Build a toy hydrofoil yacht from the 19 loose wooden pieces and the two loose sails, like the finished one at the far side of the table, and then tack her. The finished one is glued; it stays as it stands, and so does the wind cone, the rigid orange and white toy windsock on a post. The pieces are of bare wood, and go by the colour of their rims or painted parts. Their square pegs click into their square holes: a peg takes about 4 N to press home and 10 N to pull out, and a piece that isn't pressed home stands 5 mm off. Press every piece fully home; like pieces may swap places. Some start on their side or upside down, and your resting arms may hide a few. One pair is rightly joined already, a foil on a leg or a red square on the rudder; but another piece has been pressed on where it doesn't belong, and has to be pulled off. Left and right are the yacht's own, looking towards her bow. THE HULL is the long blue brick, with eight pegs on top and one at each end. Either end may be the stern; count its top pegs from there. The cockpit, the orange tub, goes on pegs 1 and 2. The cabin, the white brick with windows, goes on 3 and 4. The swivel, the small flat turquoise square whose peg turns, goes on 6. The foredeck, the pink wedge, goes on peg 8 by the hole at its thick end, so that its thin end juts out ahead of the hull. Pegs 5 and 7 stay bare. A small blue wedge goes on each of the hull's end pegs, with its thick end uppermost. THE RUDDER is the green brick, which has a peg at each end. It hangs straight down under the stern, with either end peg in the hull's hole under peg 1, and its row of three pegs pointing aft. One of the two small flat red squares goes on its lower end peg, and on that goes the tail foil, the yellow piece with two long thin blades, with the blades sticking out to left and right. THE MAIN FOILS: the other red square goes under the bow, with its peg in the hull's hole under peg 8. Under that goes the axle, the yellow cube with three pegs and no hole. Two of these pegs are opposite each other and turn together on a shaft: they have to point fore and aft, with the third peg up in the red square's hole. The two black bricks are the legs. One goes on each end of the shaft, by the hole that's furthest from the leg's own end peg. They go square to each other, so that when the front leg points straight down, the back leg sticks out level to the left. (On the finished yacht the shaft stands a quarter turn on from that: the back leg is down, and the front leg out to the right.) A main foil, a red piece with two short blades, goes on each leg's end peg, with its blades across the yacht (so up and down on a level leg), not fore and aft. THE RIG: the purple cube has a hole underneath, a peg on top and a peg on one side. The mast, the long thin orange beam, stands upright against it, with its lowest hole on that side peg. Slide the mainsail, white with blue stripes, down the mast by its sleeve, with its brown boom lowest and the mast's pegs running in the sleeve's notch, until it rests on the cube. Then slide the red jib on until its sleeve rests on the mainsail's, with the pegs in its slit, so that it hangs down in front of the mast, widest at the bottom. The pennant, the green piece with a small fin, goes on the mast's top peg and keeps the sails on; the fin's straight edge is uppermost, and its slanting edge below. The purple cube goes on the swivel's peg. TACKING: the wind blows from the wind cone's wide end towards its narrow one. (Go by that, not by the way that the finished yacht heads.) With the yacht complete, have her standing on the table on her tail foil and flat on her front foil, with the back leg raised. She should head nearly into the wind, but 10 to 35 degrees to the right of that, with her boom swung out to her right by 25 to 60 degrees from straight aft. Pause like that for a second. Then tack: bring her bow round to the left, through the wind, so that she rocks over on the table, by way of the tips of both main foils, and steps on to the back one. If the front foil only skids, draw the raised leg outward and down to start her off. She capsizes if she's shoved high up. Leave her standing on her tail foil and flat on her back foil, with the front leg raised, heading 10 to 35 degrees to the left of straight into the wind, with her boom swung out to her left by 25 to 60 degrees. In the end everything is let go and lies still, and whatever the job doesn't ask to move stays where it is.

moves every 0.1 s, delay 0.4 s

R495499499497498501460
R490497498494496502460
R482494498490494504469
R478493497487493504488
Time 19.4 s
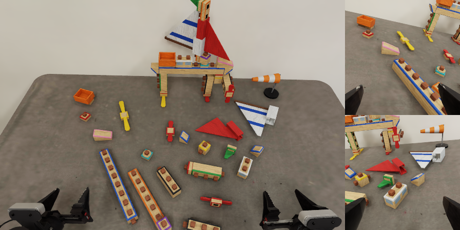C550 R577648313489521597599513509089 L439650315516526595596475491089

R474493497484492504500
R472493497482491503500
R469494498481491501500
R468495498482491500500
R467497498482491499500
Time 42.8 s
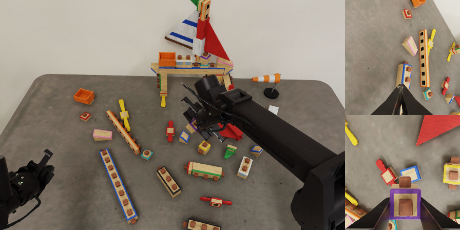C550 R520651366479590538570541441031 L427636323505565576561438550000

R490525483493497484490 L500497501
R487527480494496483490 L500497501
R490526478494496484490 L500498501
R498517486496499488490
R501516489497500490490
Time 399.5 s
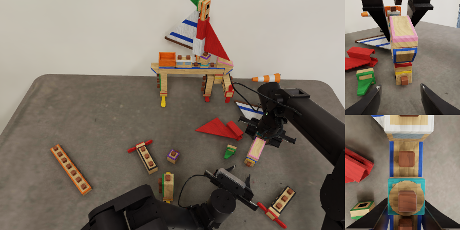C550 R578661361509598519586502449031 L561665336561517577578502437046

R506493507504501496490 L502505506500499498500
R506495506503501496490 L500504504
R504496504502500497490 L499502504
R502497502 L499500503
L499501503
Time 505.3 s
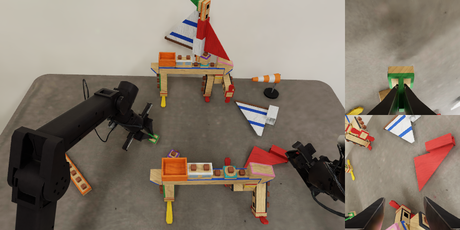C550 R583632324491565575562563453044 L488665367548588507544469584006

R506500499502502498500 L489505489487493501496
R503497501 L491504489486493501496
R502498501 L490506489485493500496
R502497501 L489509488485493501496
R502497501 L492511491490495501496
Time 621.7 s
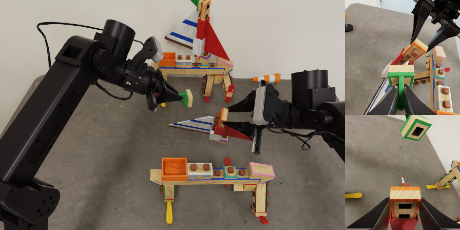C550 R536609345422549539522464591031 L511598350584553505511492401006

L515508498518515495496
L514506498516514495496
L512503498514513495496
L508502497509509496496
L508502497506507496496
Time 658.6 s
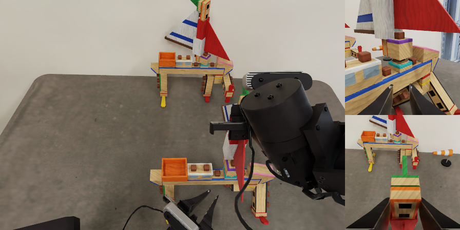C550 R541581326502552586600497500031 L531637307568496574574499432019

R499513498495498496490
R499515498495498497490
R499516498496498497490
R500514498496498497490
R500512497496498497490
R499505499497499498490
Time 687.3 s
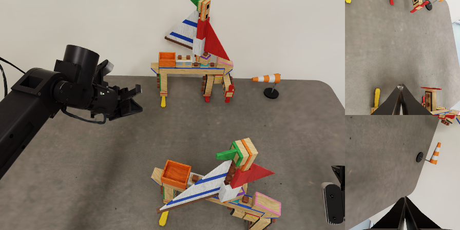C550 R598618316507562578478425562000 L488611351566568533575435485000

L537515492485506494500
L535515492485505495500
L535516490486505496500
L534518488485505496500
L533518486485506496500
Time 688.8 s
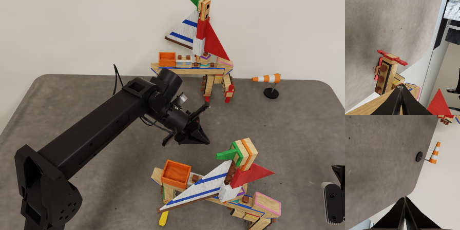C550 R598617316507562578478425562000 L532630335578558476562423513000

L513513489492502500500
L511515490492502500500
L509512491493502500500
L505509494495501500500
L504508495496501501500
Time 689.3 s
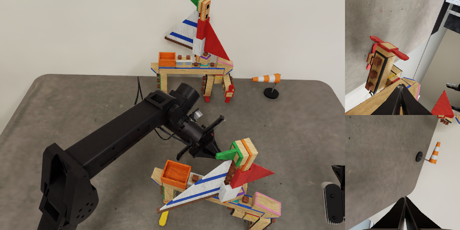C550 R598617316507562578478425562000 L541636328577553464562424521000

L505508495496501500500
L505509495496501500500
L506510494496501500500
L506510494497501501500
L505510495497501501500
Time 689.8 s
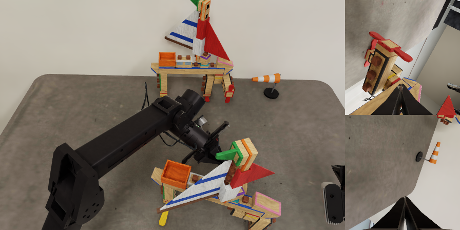C550 R598618316507562578478425562000 L543638326576551460562426524000

L503508497497501501500
L501507498
L500505498
L500505498
L500505498
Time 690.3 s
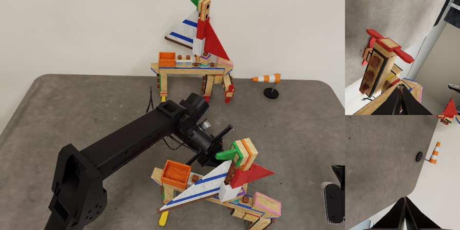C550 R598618316507562578478425562000 L546640324576550458563426524000

L499505499
L499504499
L500503499
L500501500
hold
L507505497
L514509493
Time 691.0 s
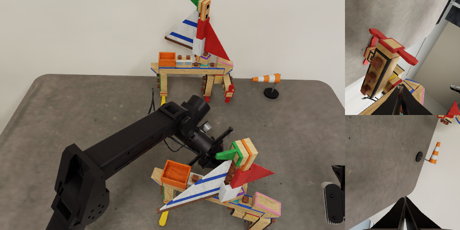C550 R598618316507562578478425562000 L546641323575550457563427526000

L519512490
L522513489
L516509500
L510506510
L503505517502498501500
L498507518503498502500
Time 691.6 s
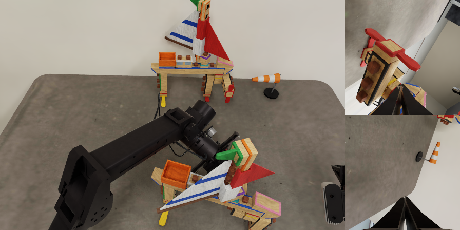C550 R598618316507562578478425562000 L552645320575549456563427526000

L496509518504498503500
L496510518504498503500
L496512520505498503500
L496514521505498503500
L495514519505498503500
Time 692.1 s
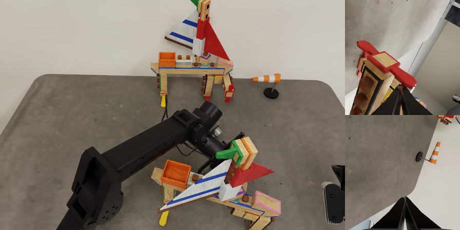C550 R598618316507562578478425562000 L554647325575550457563427525000

L495514518505498503500
L495515516505498503500
L495516516505498503500
L496516515505498503500
L496516514505498503500
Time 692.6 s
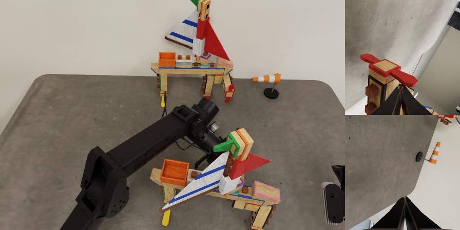C550 R598618316507562578478425562000 L553652331574554461565428523000

L495516513504499503500
L495517513505499503500
L493517512505498503500
L492516512505498503500
L491513513505498503500
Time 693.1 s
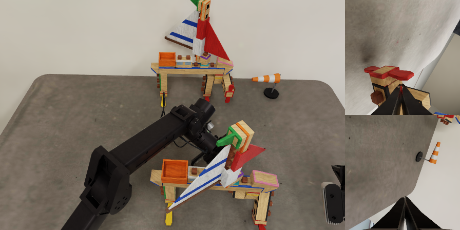C550 R598618316507562578478425562000 L552659337573559465567429521000

L490512515506498503500
L487517517507497504500
L486520518508496505500
L488519516507497505500
L493511509506499503500
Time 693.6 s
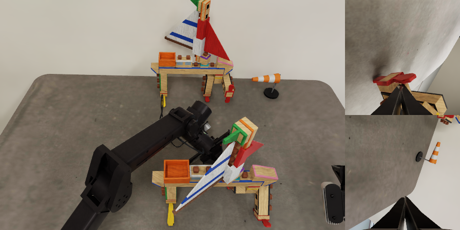C550 R598618316507562578478425562000 L549664340572561467568429519000

L497505505505499501500
L499503503503499501500
L498489503
L494480502
L486475504
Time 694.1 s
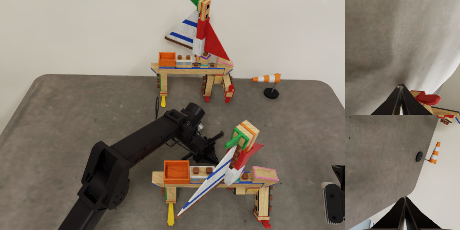C550 R598618316508562578478425562000 L544672345569567474572432517000

L480476507
L479481508
L481482506
L490488502
L496493500
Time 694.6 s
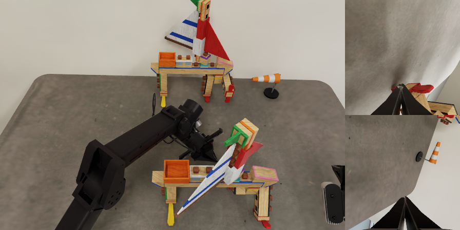C550 R598618316508562578478425562000 L540664346570568476572432516000

L499497500
L500498500
L500498499
L500498500
hold
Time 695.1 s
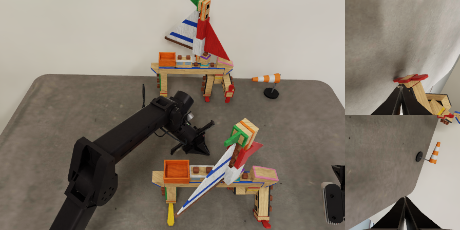C550 R598618316508562578478425562000 L536661348570568476572432516000

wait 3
L499494500502501500500
L498490499503503500500
L502488496507506499500
L505489493510508499500
L509491491512509499500
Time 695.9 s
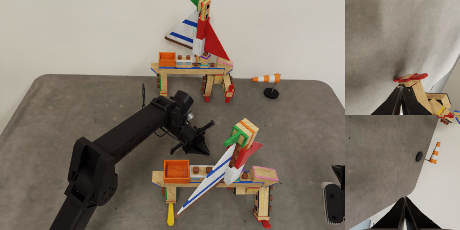C550 R598618316508562578478425562000 L536660348569568476572432515000

L511492490513510499500
L511494492512509499500
L509494493511509499500
L508496495510507499500
L506497496508505500500
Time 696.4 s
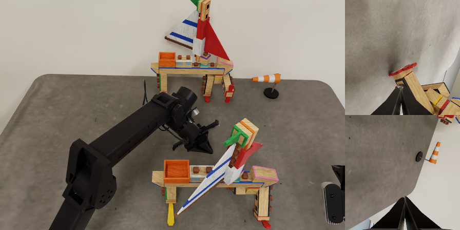C550 R598618316508562578478425562000 L539654344569569478570429496000

L505498498506504500500
L505502499504503500500
L506504499503502500500
L506508498503501500500
L506507499
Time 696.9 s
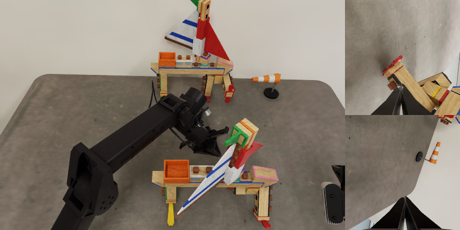C550 R598618316508562578478425562000 L542651341568571479568429479000

L504504500
L502501502
L500501502
L499501503
L499501503
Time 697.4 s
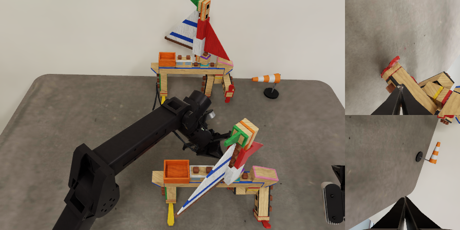C550 R598618316508562578478425562000 L545653339568571480566430475000

L499502502
L500501502
hold
hold
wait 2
L507507499
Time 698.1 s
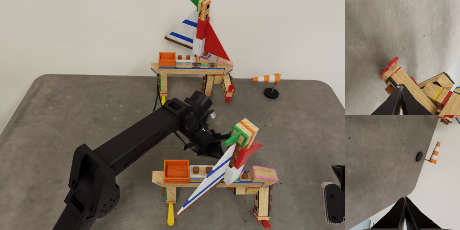C550 R598618316508562578478425562000 L545653340568571480567430475000

L514513497
L519519495
L522519493
L516516500
L509514506
L501510508498499501500
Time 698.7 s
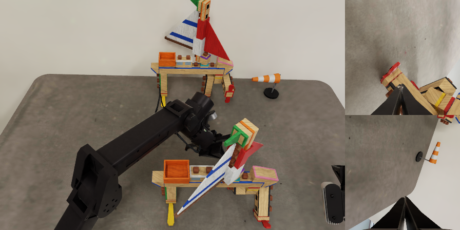C550 R598618316508562578478425562000 L548657340567571481567430476000

L497508506496498501500
L495506503494497502500
L494507504494496502500
L493509505494495502500
L493510506494495502500
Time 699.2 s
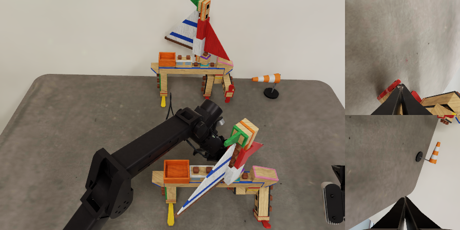C550 R598618316508562578478425562000 L553662340568570479567429477000

L494511506495495503500
L493511507495495503500
L492511506495495504500
L492512505494495503500
L493512504494495503500
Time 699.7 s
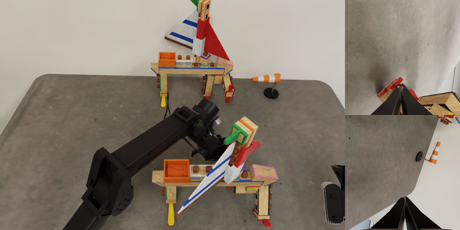C550 R598618316508562578478425562000 L552662341569569477567427486000

L493512504494495503500
L494511504494495503500
L495511503494495503500
L495511503494495503500
L496510502494495502500
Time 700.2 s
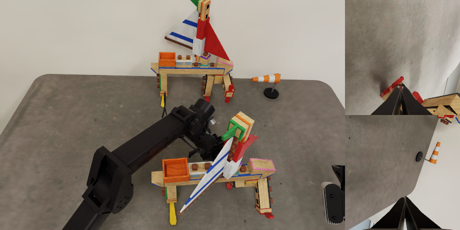C550 R598618316508562578478425562000 L550665343569568477570428496000

L496510501494496502500
L496509501494496501500
L497508500494497501500
L498506500495497500500
L499504499496498500500
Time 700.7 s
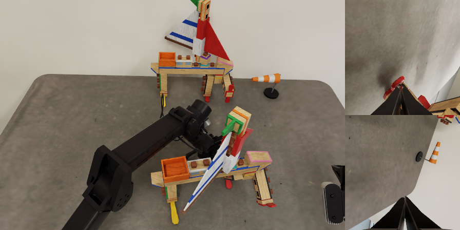C550 R598618316508562578478425562000 L548668345569569477572431507000

L500502498
L498491498
L494482497
L487476500
L482475503
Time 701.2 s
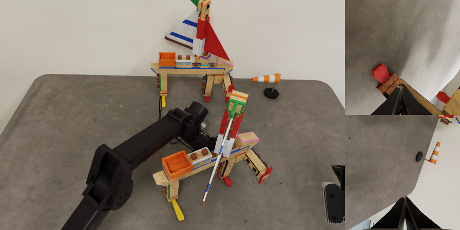C550 R598618316508562578478425562000 L547671346569568476572432514000

L480481504
L481483502
L490489499
L497494497
L501498496
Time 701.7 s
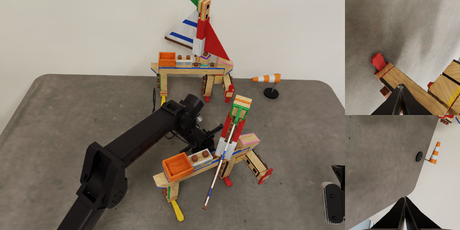C550 R598618316508562578478425562000 L541663348569568476572432515000

L501499496
L501498497
L500499498
hold
hold
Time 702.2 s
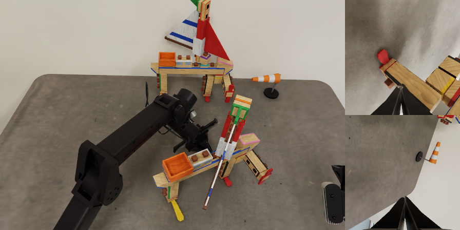C550 R598618316508562578478425562000 L538660349569568476572432515000

hold
L494493503500498502500
L488486506500496503500
L481479509500491507500
L475476513500486510500
L472473512501482512500
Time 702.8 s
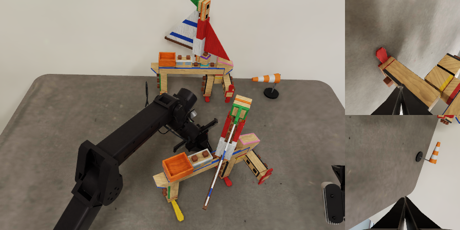C550 R598618316508562578478425562000 L538659348569568475572432515000

L472473509501481513500
L473474505501480513500
L472476502501480513500
L472474498502480513500
L473472495503480513500
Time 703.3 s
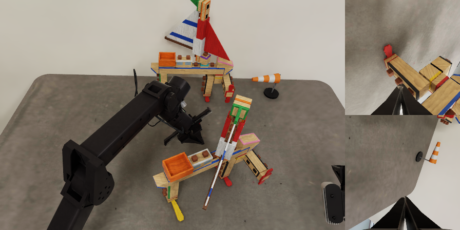C550 R598618316508562578478425562000 L527646352562578491577443530000

L472471492504479512500
L472471489504480512500
L472469486506480511500
L471468482507479511500
L480465472510483510500
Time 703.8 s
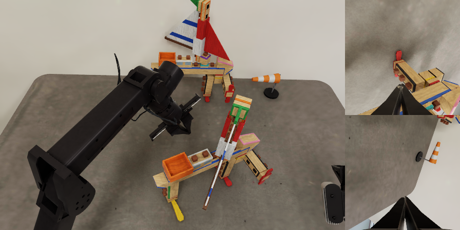C550 R598618316508562578478425562000 L516634350548587508575454548000

L488465464511487509500
L500473463510494507500
L505481468508498505500
L507487471507501504500
L502491483505500503500
